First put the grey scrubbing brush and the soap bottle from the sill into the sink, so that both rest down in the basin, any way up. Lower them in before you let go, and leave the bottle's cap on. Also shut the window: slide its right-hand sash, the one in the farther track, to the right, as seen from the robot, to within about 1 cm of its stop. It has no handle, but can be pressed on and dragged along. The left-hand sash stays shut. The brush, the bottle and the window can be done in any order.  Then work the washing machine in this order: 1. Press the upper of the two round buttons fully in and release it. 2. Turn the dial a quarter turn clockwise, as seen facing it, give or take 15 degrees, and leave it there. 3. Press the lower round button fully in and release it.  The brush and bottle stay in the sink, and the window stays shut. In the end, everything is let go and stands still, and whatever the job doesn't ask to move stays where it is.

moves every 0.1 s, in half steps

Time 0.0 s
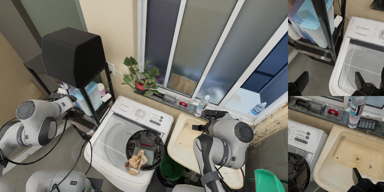C551 R590687343503588547600501491089e560638196 L401683363505587549599502486088e399640211

R532508513497514503500
R561516526496526506500
R593524541492540509495
R616526552491548511495
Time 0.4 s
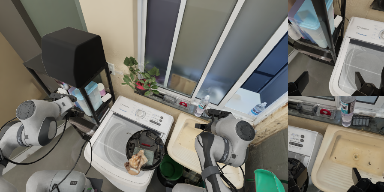C551 R597690345506589546598504478085e558633201 L401683363505587549599502486088e399640211

R626528562489550512494
R629528565489552512500
R630528569487552513495
R630528569487552511500
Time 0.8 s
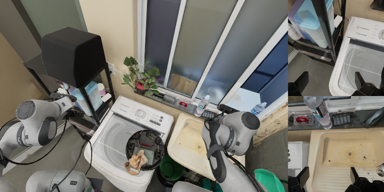C551 R612694351511591540590508457081e557622215 L401683363505587549599502486088e399640211

R632528568487552511494
R632528568489554510500
R632528568489554510495
R632528568489554510500
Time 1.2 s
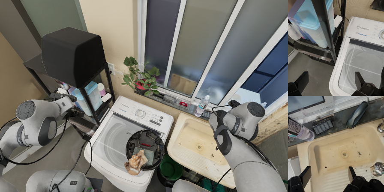C551 R632699359514594531572511432074e563613238 L401683363505587549599502486088e399640211

R633530570489552510495
R633530570489552510500
R637538571489552510495
R639544570487550511500
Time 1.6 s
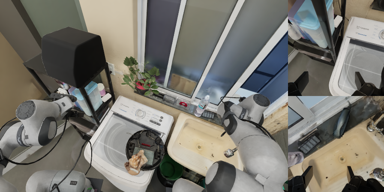C551 R651704368516596523551512415068e573611258 L401683363505587549599502486088e399640211

R638560568487544511500
R636570569489538510500
R625582566492530509500
R614588564494522508500
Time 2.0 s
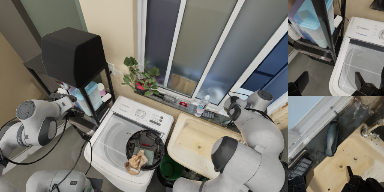C551 R669715375516597516535509407067e584615277 L401683363505587549599502486088e399640211

R590578557496514506500
R573564550499508503500
R549536539
R530514526
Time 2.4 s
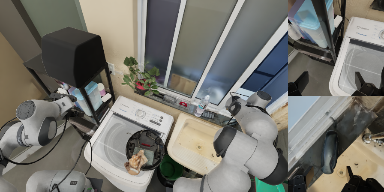C551 R679726380515598513530507405067e592621288 L401683363505587549599502486088e399640211

R516498518
R511490513
R508490510
R505492509
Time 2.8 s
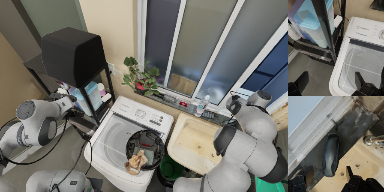C551 R680725382516598513530508405067e593621289 L401683363505587549599502486088e399640211

R504496505
hold
hold
hold
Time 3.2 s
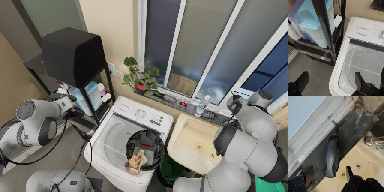C551 R680725382516598514530509405067e593622289 L401683363505587549599502486088e399640211

hold
hold
hold
hold
R504526505500504500494
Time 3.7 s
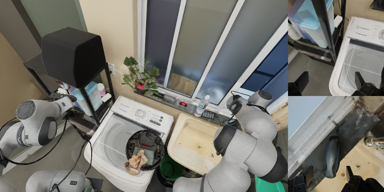C551 R680725382515598514530509405067e593622290 L401683363505587549599502486088e399640211

R509550510501508502494
R518576515501512502490
R526592521500516500495
R524580522502514499500
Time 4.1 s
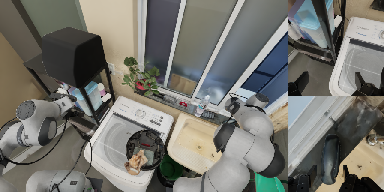C551 R682735383514598513527509404056e596625294 L401683363505587549599502486088e399640211

R525570523502514499500
R522560522504514499500
R518538517503514497460
R513520513503510497460
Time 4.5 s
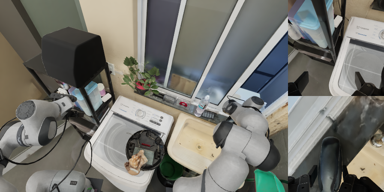C551 R684744385514598512523509403048e599630299 L401683363505587549599502486088e399640211

R509506510501508497460
R506498506501506497460
R504496505502506499468
R503498503502506499477
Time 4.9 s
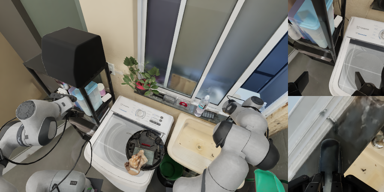C551 R685745386515598513522509403013e599630300 L401683363505587549599502486088e399640211

R501500502502506499486
R501500502502504499488
R501500502501502497488
R500500500501500497488
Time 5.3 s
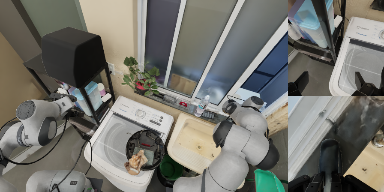C551 R685744386515598513520510402012e599630300 L401683363505587549599502486088e399640211

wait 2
R499502496
R498502494
R498482494
R498462494
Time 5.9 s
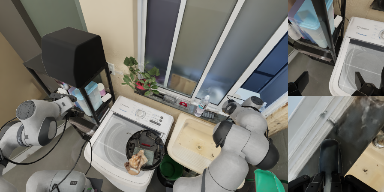C551 R685744387516598514520510403012e599630300 L401683363505587549599502486088e399640211

R498432494
R498404494
R495416491
R492440490
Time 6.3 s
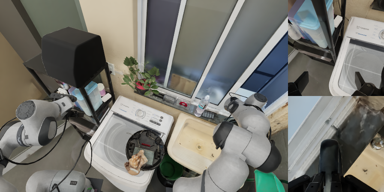C551 R686736388517597515520511403012e598628297 L401683363505587549599502486088e399640211

R492468488495500504490
R492486490495500504490
R494492489495500504490
R496490495
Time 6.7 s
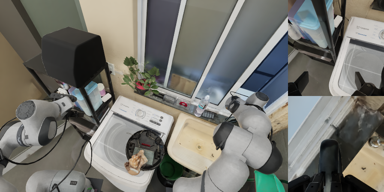C551 R685733386516598514520510403012e597627296 L401683363505587549599502486088e399640211

R499488496
R499490498
R500494500
hold
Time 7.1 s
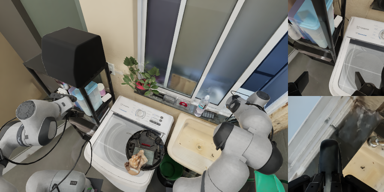C551 R685732386515598513520510403012e597627296 L401683363505587549599502486088e399640211

hold
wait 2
R474500485498510501490
R448498471495518504490
R444498470497518503490
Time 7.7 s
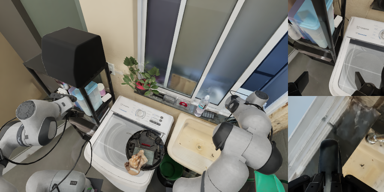C551 R682732385515598511515508401012e595626295 L401683363505587549599502486088e399640211

R428494461497520503490
R420492448495524504490
R411492441495528504490
R403496437496530506490
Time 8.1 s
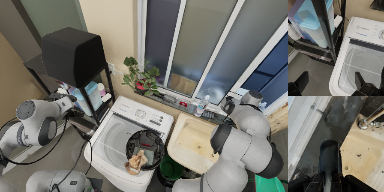C551 R674732381515599506504506400012e591622292 L401683363505587549599502486088e399640211

R402500438496530506490
R401502436496530506490
R407518440497528505490
R412532443497528505490
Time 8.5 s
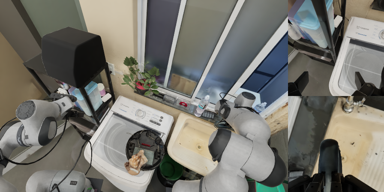C551 R661732373513599501488502401012e586618285 L401683363505587549599502486088e399640211

R417544445497526505490
R433562457499522504490
R450574470501516502490
R461584479503512501490
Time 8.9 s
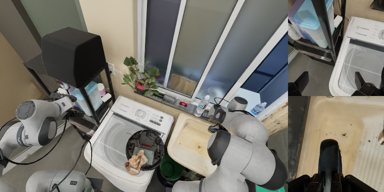C551 R649742366509599495475498403012e584616283 L401683363505587549599502486088e399640211

R478592490504508499490
R487600500504506499490
R494604506506504498490
R497608511506502500490
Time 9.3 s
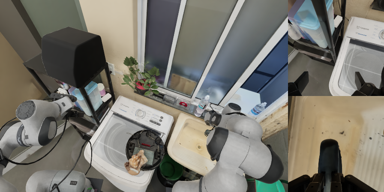C551 R647755363510599495472498404012e585619288 L401683363505587549599502486088e399640211

R498610513507502502490
R496608514505504503490
R496608514505502503490
R497610516505502503490
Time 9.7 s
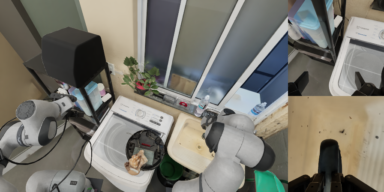C551 R647769363510599494470497404012e588624297 L401683363505587549599502486088e399640211

R499608517507500502490
R504610518507500502490
R508610516507500502490
R509610516505500503490
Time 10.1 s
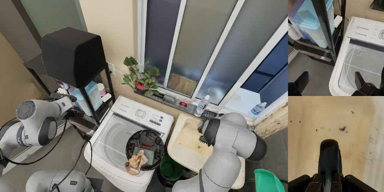C551 R646784363510599494469498405012e591631306 L401683363505587549599502486088e399640211

R511610515505498503490
R512612517507498502490
R512612517507498502490
R511584515507498502490
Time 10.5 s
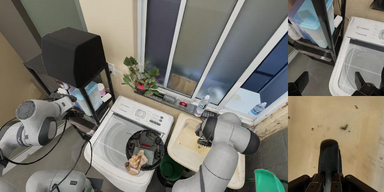C551 R647797363510599494469498405012e595639313 L401683363505587549599502486088e399640211

R511576515507498502490
R509568516508498504490
R509564514508498504490
R508560512507500502490
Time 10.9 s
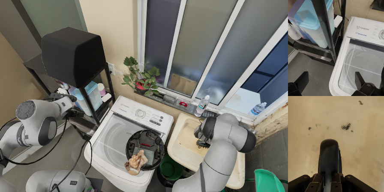C551 R648806363509599494470497405012e598646317 L401683363505587549599502486088e399640211

R506554513507500502490
R504542513507500502490
R502536514507498502490
R502532512507498502490
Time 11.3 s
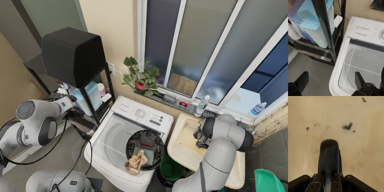C551 R648811363510599494470498405012e600651319 L401683363505587549599502486088e399640211

R501532510507498502490
R503534509506500504490
R503534508506500504490
R503532509507500502490
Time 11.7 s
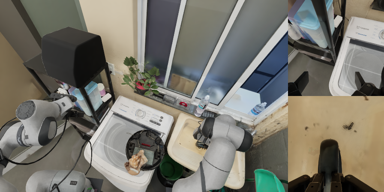C551 R649814363509599494470497405012e601653320 L401683363505587549599502486088e399640211

R501526508507500502537
R499522509507498502537
R499516509507498502535
R499514509507498502525
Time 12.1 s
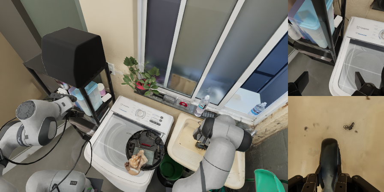C551 R649815363510599495470498405037e601654321 L401683363505587549599502486088e399640211

R499514509505500503516
R498514507506500504507
R498514507
R501510504
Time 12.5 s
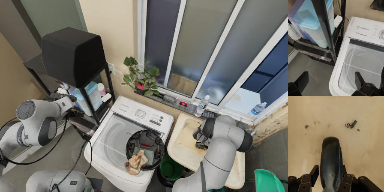C551 R649817364508600496470499405048e602655321 L401683363505587549599502486088e399640211

R503506501
hold
hold
R496498501
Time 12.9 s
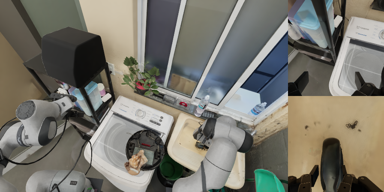C551 R649817364508600497470500405049e603656320 L401683363505587549599502486088e399640211

hold
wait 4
R494464500499498498500
R490428501499496498500
R482382502499494498500
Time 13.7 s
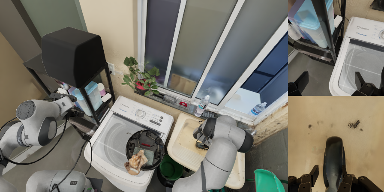C551 R649814366509600499471501404049e602653319 L401683363505587549599502486088e399640211

R475346495497492499500
R468326487496488499500
R462316481494486500500
R460318475493484498500
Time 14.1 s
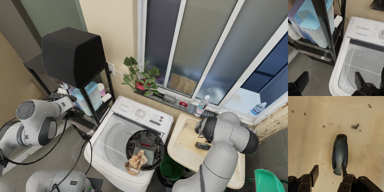C551 R647793370510600500476502403049e594639312 L401683363505587549599502486088e399640211

R460322473495480497500
R460326473495476497500
R462330473495474497500
R462330475494468496500
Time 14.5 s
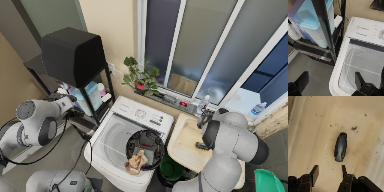C551 R642768371511599501487503401049e586625298 L401683363505587549599502486088e399640211

R465332476496466495500
R463334476497460492507
R465336478497458492507
R465336478497454492508
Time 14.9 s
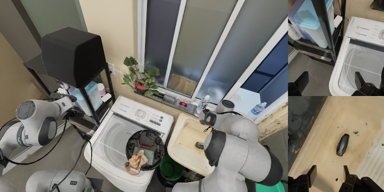C551 R638747373514599504504503400056e581616284 L401683363505587549599502486088e399640211

R466338480497452492500
R467340483499450490500
R468340485499448490500
R471340489499448490505
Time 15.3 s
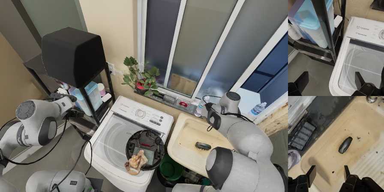C551 R633721374515598510532505405059e576611267 L401683363505587549599502486088e399640211

R472338492498448488505
R475338495498450488506
R476340497498450486500
R477346512498452486505
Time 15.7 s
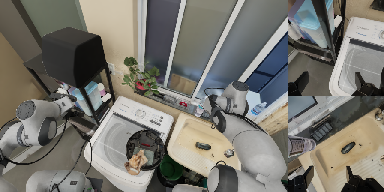C551 R627698376515597516556505417066e573610256 L401683363505587549599502486088e399640211

R477352525498452486500
R474376557496460489500
R471396585497466491500
R472436612496476493500
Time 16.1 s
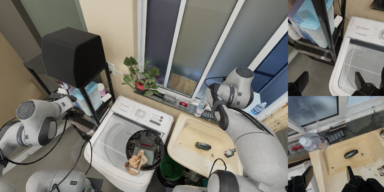C551 R621678384516596522573503431069e573611255 L401683363505587549599502486088e399640211

R474468633494484496500
R486496623492492496500
R495508605491498497500
R505506568491502499500
